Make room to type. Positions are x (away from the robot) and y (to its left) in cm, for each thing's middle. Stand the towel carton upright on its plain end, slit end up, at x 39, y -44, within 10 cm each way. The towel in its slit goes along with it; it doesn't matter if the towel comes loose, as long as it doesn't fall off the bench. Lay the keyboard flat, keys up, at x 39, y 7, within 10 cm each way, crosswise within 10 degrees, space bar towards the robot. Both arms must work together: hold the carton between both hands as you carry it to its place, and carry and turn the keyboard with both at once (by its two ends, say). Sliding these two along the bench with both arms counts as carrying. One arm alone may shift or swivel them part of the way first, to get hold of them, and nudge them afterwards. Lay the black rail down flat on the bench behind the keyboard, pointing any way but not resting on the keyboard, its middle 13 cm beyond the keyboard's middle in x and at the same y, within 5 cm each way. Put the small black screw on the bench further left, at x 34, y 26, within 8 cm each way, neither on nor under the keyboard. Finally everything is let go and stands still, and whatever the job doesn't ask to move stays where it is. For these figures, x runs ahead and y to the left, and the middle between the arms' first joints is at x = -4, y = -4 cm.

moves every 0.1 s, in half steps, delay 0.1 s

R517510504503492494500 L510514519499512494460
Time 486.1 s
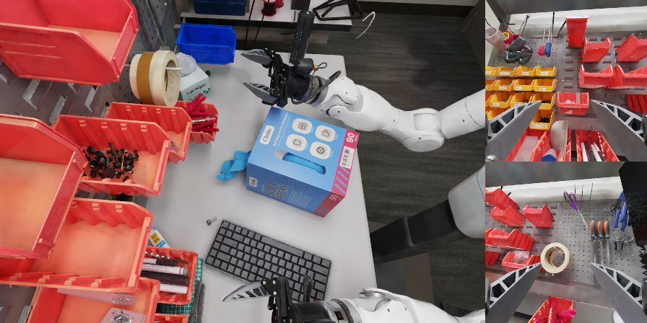C563 R499611365413452488492488599079e639671365 L492612238409459499500496600079e635668227

R531520509506484485500 L518530540501524488460
R554532518514476478500 L530546557498534482460
R568540519519468474500 L538554570498540478460
R575546524523466469500 L542558574495544476465
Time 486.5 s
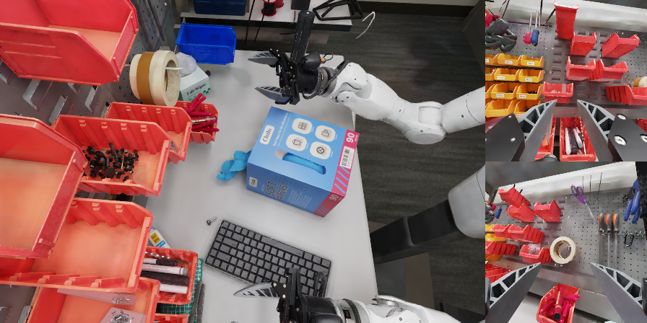C563 R507617366411465472476484596079e645671373 L496620248407468517519495598026e640667222

R575546522523466469500 L542558576493544477483
R575546520523466469500 L542560574492544477500
R572550518525466469500 L542560576490546477500
R564554513526466465500 L540562574488544479500
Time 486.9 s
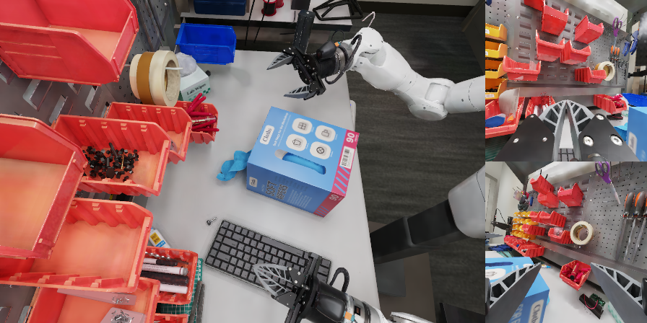C563 R522626369417491445448478582079e653665392 L505632264413485548549494587000e645663214

R557556506526468461500 L538564574488544479500
R554558494526470463500 L538562576488546477500
R555568486524470465500 L536562573488544477500
R556578482525470467500 L535562569490544477500
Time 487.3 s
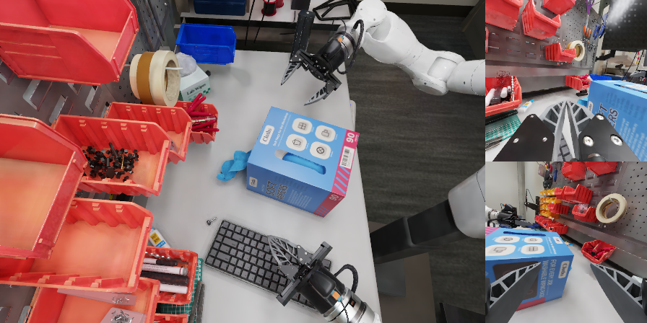C563 R535639368434523429425481563079e654653407 L514645280433503574574491567000e640657208

R556582482527472469500 L535566569493546475500
R552580474527474471500 L533564567493544475500
R547576467527474473500e483448526 L533562569492540477500
R528554461520482482500e480458518 L527538566495526486500
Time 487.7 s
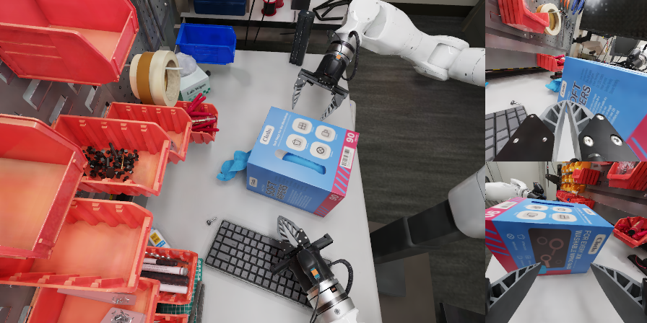C563 R547657362459552425410490542079e651643413 L523660296465518592590478538000e628652210

R510534459513488489500 L520520558497514492500
R501514472506494495500 L514508535498506496500
R501502488 L505500514
hold
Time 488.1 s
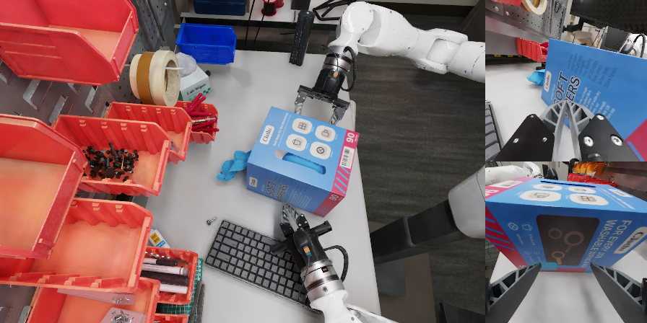C563 R548661357466558426407492537079e648640414 L526662303472521594591475533000e623652212

hold
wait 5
R495500488 L505500512
R492498477 L510498523500500496500
R490498467 L515498531
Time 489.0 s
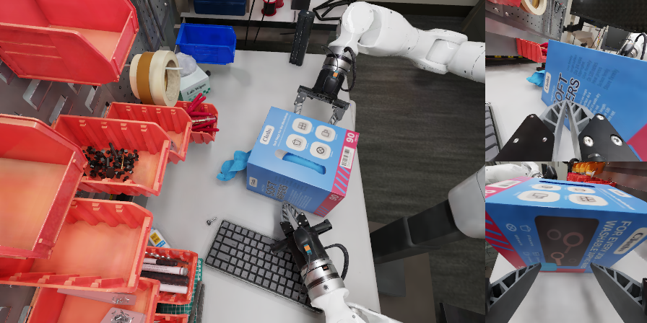C563 R547661356465558426408492537079e648640414 L526662304471522593591475534000e623652213

R488498467e488490501 L516498533500502496500
R488500467e488488501 L517502532
R491500469 L516500535
R495482476 L512482521
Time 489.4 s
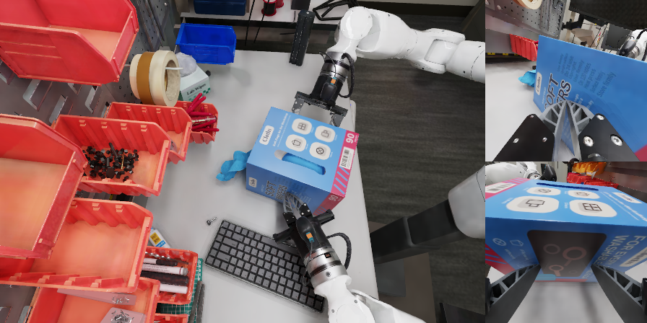C563 R545661351465558427408492538079e645639413 L528662309471523593590474535000e623653214

R500462482 L516462518504504500500
R510442479501498510500 L524444514506506503500
R517434474506500519500e522478520 L527430509507508507500
R525444473509500527500e545480525 L533436509507512505500
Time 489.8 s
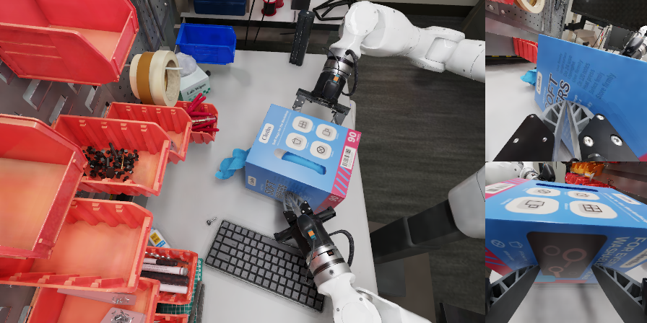C563 R545655349462559429409489539079e646637414 L528657309469524592589474537000e623653213

R530456477514500533500 L535444512506512503500
R529462485514500535500 L536448520506512503500
R529462489514500537500 L535450526507512505500
R526466497516500535500 L534454533506512503500
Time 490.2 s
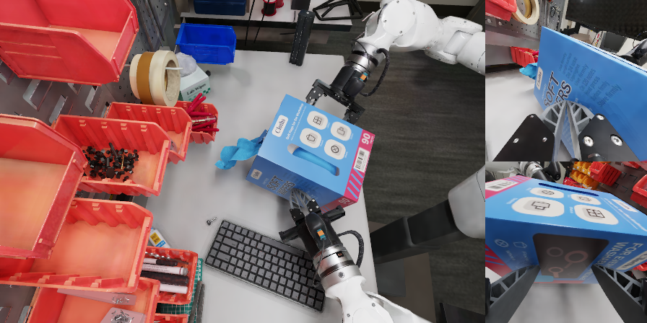C563 R549647348447556436415465539079e657633419 L530650308471523593591476534000e623651211

R526470503516500535500 L532456539506512503500
R523474512516502535500 L531458547506512503500
R522480518516502535500 L530462553506512503500
R519482526516502535500 L531468561506514503500
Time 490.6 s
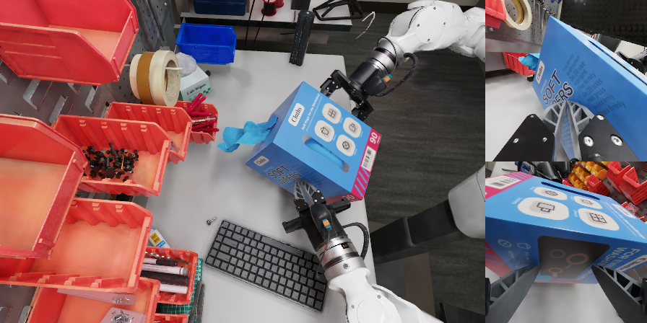C563 R553642352433549445428440535079e671631421 L532644313474522594592477531000e621651213

R517482530514502533500 L529470565506514503500
R516486537516502533500 L528476571506512503500
R516488541516502535500 L524482576506512503500
R515494549516502533500 L525486584506512501500
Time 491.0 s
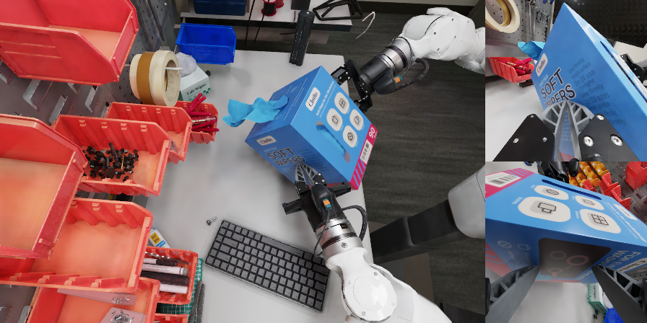C563 R555640361421539453445421528079e684641414 L533642323477520595594479527000e617652218

R512496553513502531500 L523486586506512501500
R508498557513504531500 L523490588504512502500
R506500560513504531500 L524492592504512502500
R506500536508502519500 L523490566506510501500
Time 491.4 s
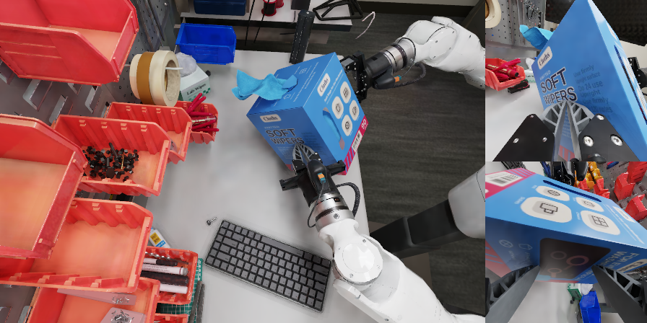C563 R557640374412526459465408519079e695650404 L533642336479519596595480524000e613653226

R504502536508500517500 L523492566506510501500
R503500544510500523500 L518496577504510502500
R502502542508502517500 L522494572504510502500
R502502540508500517500 L521494570506510501500
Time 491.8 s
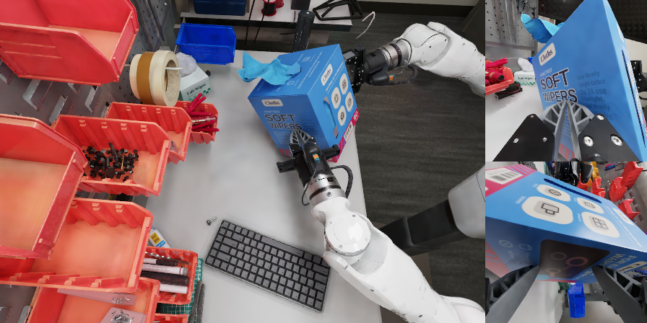C563 R557642384409517464477403512079e699654397 L533643348481519596596481522000e609654233

R501502548510498523500 L518496579506510501500
R499504546506500519500 L522496574504510500500
R499502544506502517500 L520496574504510502500
R499502548508500519500 L515498581504508502500
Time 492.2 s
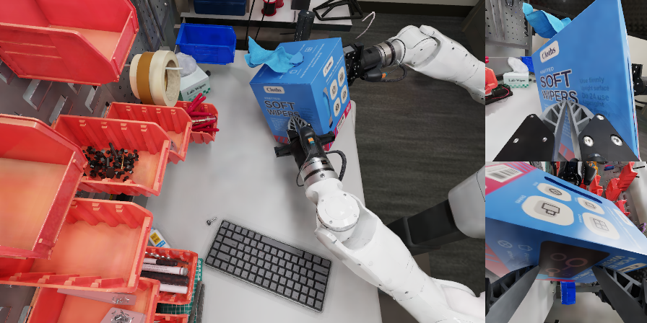C563 R557644396406509466489401505079e699657394 L533645359483518597596481520000e606654241

R497504551508500517500 L518500579504508502500
R497506551508500517500 L518504579504510502500
R496510555508500517500 L517508585504510502500
R495510549505500514500e484498516 L520508574504508500500
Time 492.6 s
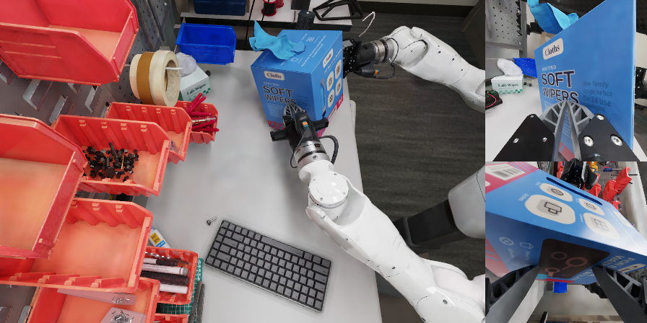C563 R557646408405500468501400498079e696660392 L532647372484516597597483518000e603652250

R497522530503500508500e496488519 L522520556504508500500
R499536512 L519534542502506502500
R500530498 L519528528
R497530490 L524528520500506498500
